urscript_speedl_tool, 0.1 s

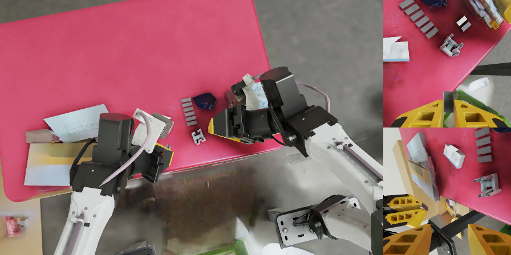R 58 843 162, -82 57 -4, 58 82 -3, 32. L -61 856 115, 54 79 28, 80 -38 -47, 7. Camera 959, 0 98 19, 100 0 0

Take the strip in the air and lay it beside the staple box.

speedl(in_tool([0.006, 0.066, 0.018, -0.74, -0.23, -0.22]), a=5) # right
rq_move(170) # right
speedl(in_tool([-0.025, -0.024, 0.061, 0.60, -0.99, 0.06]), a=5) # left
rq_move(252) # left
